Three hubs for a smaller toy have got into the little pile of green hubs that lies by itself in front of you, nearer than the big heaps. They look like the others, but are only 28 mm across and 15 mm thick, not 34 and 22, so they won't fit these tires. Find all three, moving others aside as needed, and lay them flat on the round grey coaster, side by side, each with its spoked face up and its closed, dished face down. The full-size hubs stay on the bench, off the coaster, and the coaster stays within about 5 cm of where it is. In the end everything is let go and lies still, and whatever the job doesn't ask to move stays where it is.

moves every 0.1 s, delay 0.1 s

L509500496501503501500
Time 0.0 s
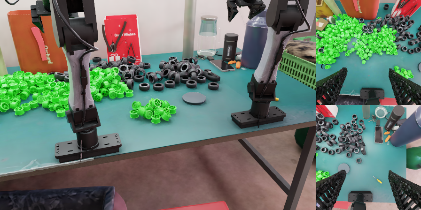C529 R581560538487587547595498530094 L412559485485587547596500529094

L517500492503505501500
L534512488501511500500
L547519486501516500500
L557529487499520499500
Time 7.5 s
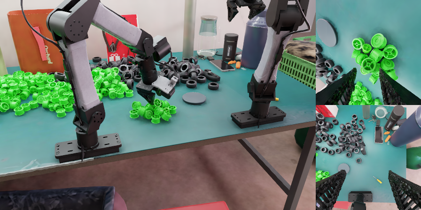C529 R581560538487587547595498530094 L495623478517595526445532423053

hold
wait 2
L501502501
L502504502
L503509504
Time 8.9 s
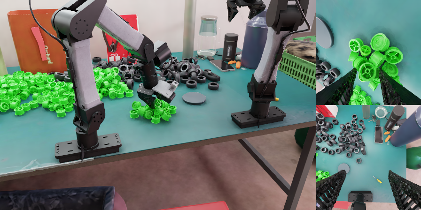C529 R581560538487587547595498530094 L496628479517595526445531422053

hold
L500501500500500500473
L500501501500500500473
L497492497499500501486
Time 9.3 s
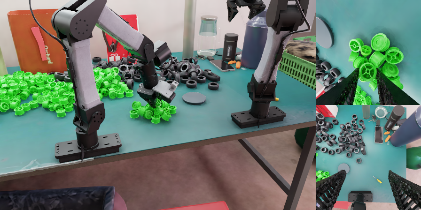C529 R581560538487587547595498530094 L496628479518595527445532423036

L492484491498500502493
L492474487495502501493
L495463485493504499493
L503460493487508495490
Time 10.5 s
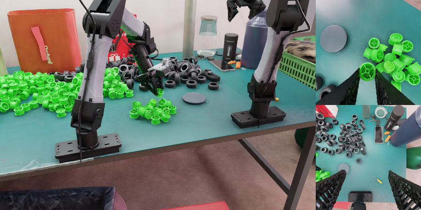C529 R581560538487587547595498530094 L499626497545586474441506419033

L505525506484500484490
L503520495487500492490
L503512493491501496490
L503500495495501497517
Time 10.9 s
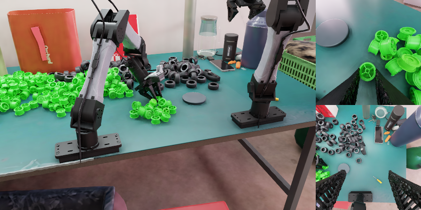C529 R581560538487587547595498530094 L499636501556574463443502418033

L503500495496501499518
L503499495496501499513
L504497496496500499500
L504496496496500499500
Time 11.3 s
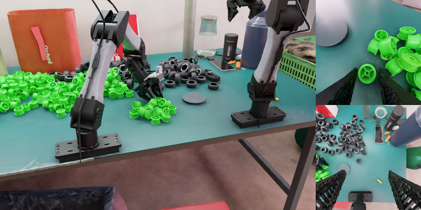C529 R581560538487587547595498530094 L499637501556573462442502418049

L504496496496500499500
L503496496496500499500
L502496495496500500500
L501497494496500500500
L500498495
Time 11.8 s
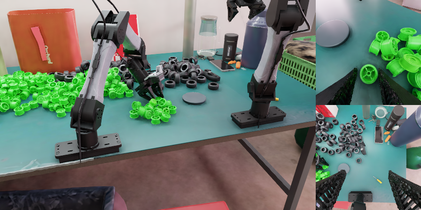C529 R581560538487587547595498530094 L499637501557572462443502418049

L500499497
hold
hold
hold
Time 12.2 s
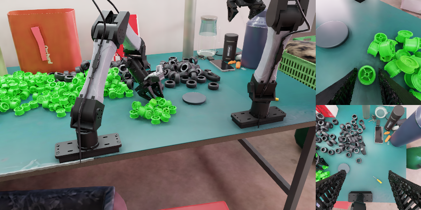C529 R581560538487587547595498530094 L499636500557571460443499418049

hold
L499488499
L498476497501500501500
L494466495500499506500
L491458495500498511500
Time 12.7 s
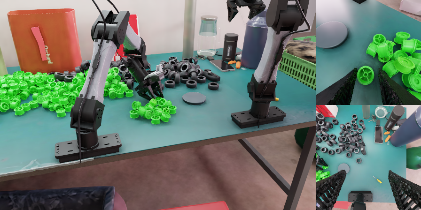C529 R581560538487587547595498530094 L499635499557571458443497418049

L487457496502492527500
L483461495503488541500
L484469492508477553500
L484476492514468559500
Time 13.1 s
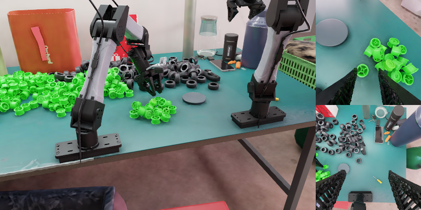C529 R581560538487587547595498530094 L497626498542582460450484415049

L484479492523458556500
L484479494532451551500
L485479496542445540500
L489478503552443531500
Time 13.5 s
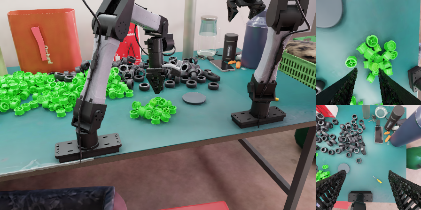C529 R581560538487587547595498530094 L497621489501598480488480403049

L494478503558444517496
L499476503562447505500
L499487504554458498500
L500495507545467494500
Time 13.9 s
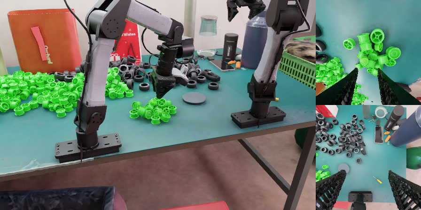C529 R581560538487587547595498530094 L497619480477596516529523407046

L498502512530478494500
L496503514519486495500
L499496516515492495500
L501493516514496496500
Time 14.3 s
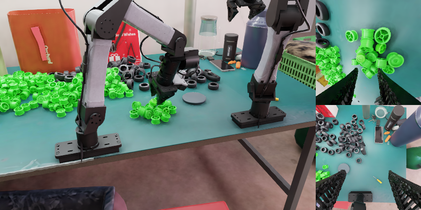C529 R581560538487587547595498530094 L495622477471591529545539420046

L501492515513497497500
L500492515513498497500
L500492515512498497500
L500492515512498497500
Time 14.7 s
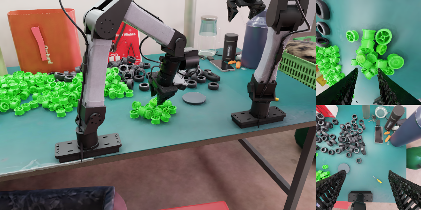C529 R581560538487587547595498530094 L495623477471591530547540421046

L501490514511498497500
L502490512509499497500
L501492509507500498500
L500496504504500499500
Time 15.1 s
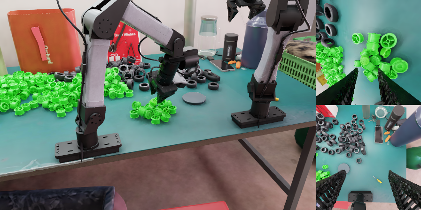C529 R581560538487587547595498530094 L496621480473589536549545425046

hold
hold
hold
hold
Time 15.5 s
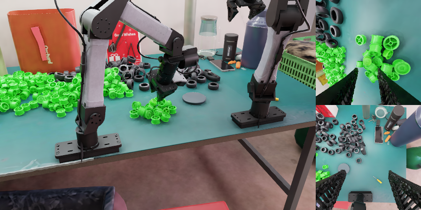C529 R581560538487587547595498530094 L496621481474588539549547427046

L499503501499497500500
L498506503499495500500
L497512507499492500500
L495519511499491500500
L494524512499492501500
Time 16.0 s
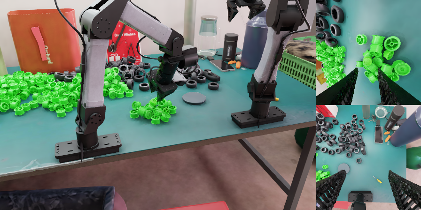C529 R581560538487587547595498530094 L495621481473588539553547429046

L494528511498495502500
L494525507498497502500
L493522504497498503500
L495516503497499503500
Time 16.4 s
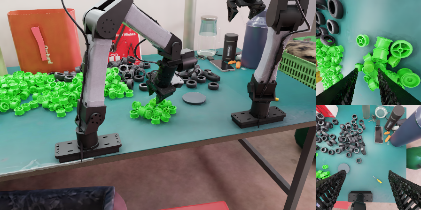C529 R581560538487587547595498530094 L493626484472588538557547433046

L496513502497500503500
L496513501497500503500
L496512500497500503500
L496512500497500504500
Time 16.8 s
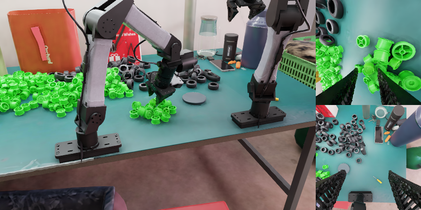C529 R581560538487587547595498530094 L494626485472588538558547433046

L496512500497500504500
L496510500497500503500
L498505500
hold
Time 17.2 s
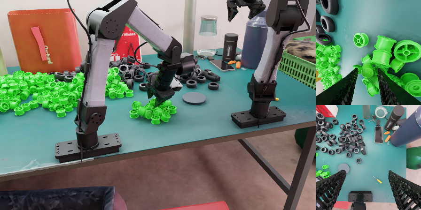C529 R581560538487587547595498530094 L492629485470588536557547432046

hold
hold
L501501499499501500473
L501501499500501500473
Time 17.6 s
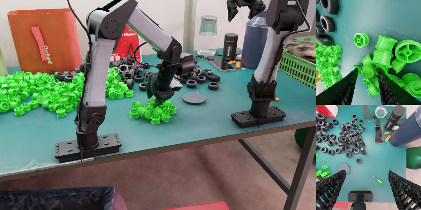C529 R581560538487587547595498530094 L492629485469588536557547432040

R490492496508495504500 L500490496500500499486
R479484491515490509500 L499479493500499499494
R463485475522480516491 L506467490500496492494
R449484463527471521491 L513456488502492485494
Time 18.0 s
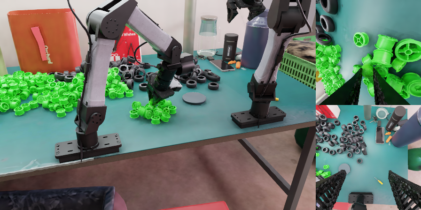C529 R580561535483585550594500533092 L492629485469588535556547432026

R440490452528464524489 L526444490506483465504
R436491448528460526494 L536440490508475449500
R437492449527459526491 L536439487507470437500
R439491448527458526494 L534443486504468430500
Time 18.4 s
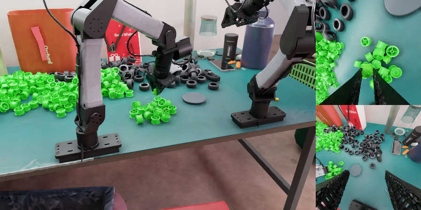C529 R566563518450566557580509559079 L497615482490592537577531444026

R441487449527458526491 L530445485500470428500
R444485449527458527494 L531442488498472426500
R446480449527458528490 L532436488496478425500
R448478448526459530493 L532431487495484424500
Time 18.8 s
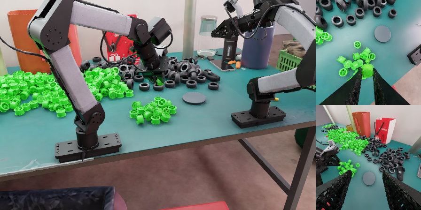C529 R550567502418539541548508587067 L500603477534583544593476472026

R450473443525459533491 L531425486495491425500
R454469440524458536494 L529420484496497426500
R458473443518462534491 L526416481497505428500
R462476447514465531493 L521413478499510430500
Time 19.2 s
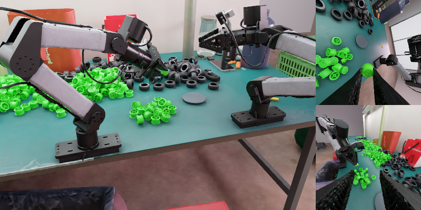C529 R533570484401511503503499600056 L504591473571552548563423490026

R463488460506474520500 L517423478499514439500
R464500474500482511500 L515433477499516446500
R475503485498491504500 L511455484497513462500
R484503491498495501500 L508474490496509475500
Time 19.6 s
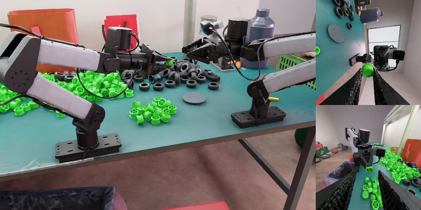C529 R520576472404502472472499596050 L508582470589516543518402498026

R493496497 L504476493499507483500
R497492499501501504500 L503476493503505488500
R499491500501501505500 L502474492505505490500
R499492500501501504500 L501472492507505491500
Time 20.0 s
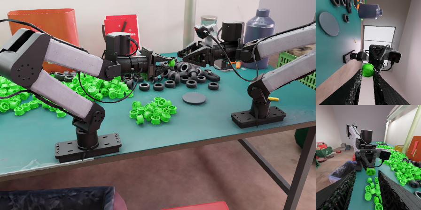C529 R517577470405503469469501595050 L509583470591510539508401507026

R499493501500501504500 L501474492507505492500
R499494501500501503500 L501475492507504492500
R499495500 L501477493507503493500
R500498500 L500481495506502494500
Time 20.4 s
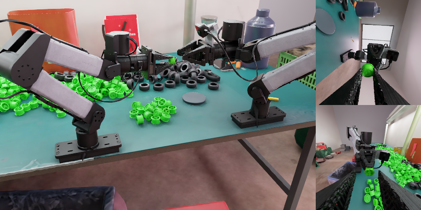C529 R517576470405500470470500595050 L509580469593506537504400504026

L500489496503501496500
L501496498
hold
L500502500
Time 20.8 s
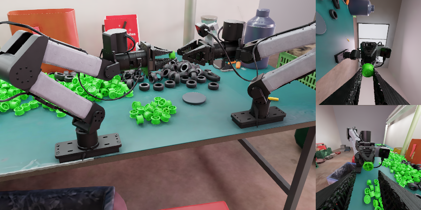C529 R517575470405499470470500595050 L509575468593499536499400500026

L500503501
L500504501
L500503500
L500503501
L500503501
L500503501
L500503500
L500502500
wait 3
R496500500500501500500
R492499501500502500500
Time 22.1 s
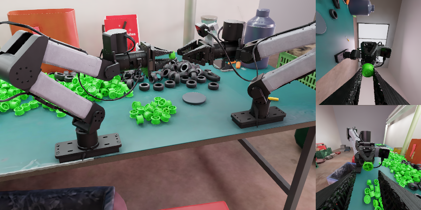C529 R517576470405499470470500595050 L509576468593500536499400500026

R485498499
R479496497
R480492496502501503500
R483486496502501505500
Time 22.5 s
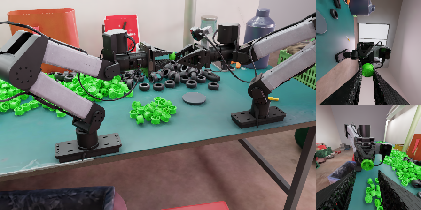C529 R513581469405505470470504595050 L509576468593500536500400501026

R490478499503502507500
R493474500503501508500
R495475502503501508500
R496476501503500507500
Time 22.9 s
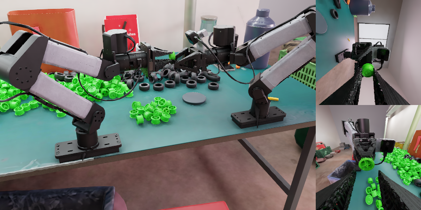C529 R510582469404506471471504596050 L509576468593500536500400501026

R496478500503500506500
R496479500502500506500
R497483500502500505500
R499491499501500503500
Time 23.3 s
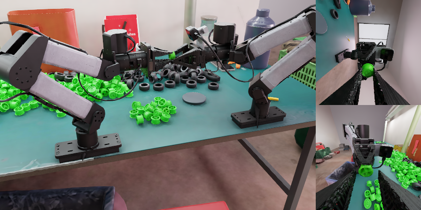C529 R510578469404502472472502596050 L509576468593500536500400501026

R500496499
R500498499
hold
hold
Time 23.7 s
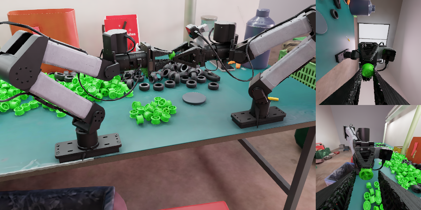C529 R509577469404501471472501596050 L509576468593500536500400501025

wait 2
R500499500500500500469
R500499500500500500469
R500500500500500500484
R500500500500500500493
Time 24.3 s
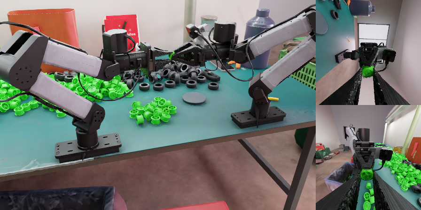C529 R509577469404501471471501596027 L509576468593500537500400501025

R500500500500500500493
R500500500500500500493
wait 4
L500500500501500500525
L500500500501500500525
R508506500499499496490 L494503495500501502516
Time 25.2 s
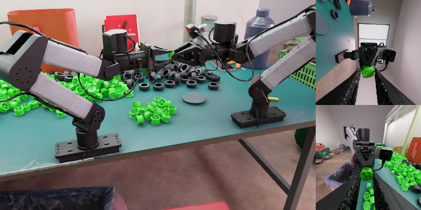C529 R509577469404501471471501596027 L509576468593500537500400501041

R515513500498499492490 L488507490499502504500
R527532511493506480490 L479520492501499513500
R534554522489513468490 L472537497502495522500
R539569535486522454490 L473554507508492539500
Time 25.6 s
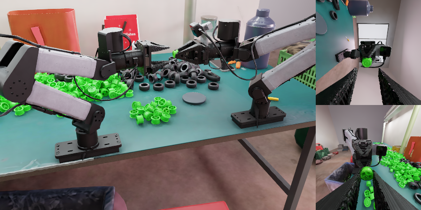C529 R514576471403504476476503597027 L505575466593501538502400497049

R541577542485528445490 L475562513514492551500
R542573547487531441504 L479557517520498560500
R544572547488531440490 L480553520524503566500
R545573546487529438493 L482552519524512570500
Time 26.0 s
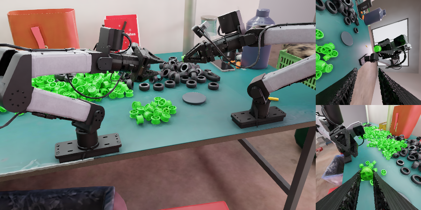C529 R523587486411546503513518597027 L499589470580538546550416482049

R547570544487527437493 L481551517523519572500
R547563543487524438493 L480547518520527571496
R548556541486521439490 L481543518517534570500
R541552539486517446490 L489537520514535560500
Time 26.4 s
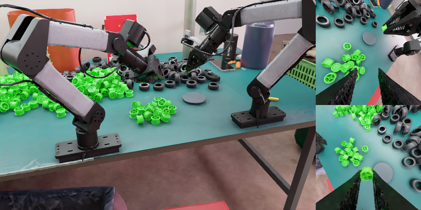C529 R528601501448584513544514589027 L498602475556572542582461458047

R535548537486513452490 L496534521511535551500
R527550524487509464490 L501536519506526535500
R521551513488506474490 L505538518502517523500
R523542497489503482490 L502534511499509514500
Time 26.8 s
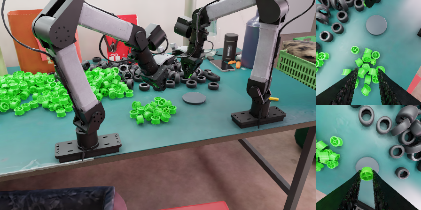C529 R529615516485599509559501581027 L499613481531588535572502431046

R522533491489502487490 L501527508498505509500
R520520490492502491490 L501513506500503504500
R520516490493502492504 L501507505
R519515490493501492500 L500504504
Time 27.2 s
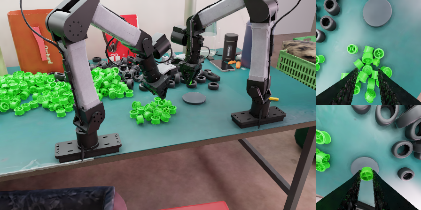C529 R531621516493600505559500580027 L499621482525591532568507427046

R519515489493501492490 L499505503
R519515489493501492490 L498506502
R519515489493501492490 L498506502
R519514489493501492490 L498505502
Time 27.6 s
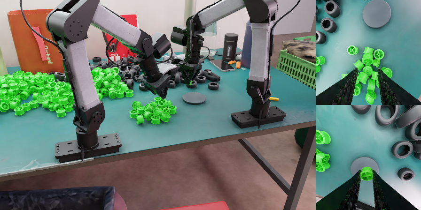C529 R531622516494600505560500580027 L500621482526591532567507426046

R515510491494501494490 L498504502
R510505493496500496504 L499501502
R507501494497500497500
R504500495498500498490
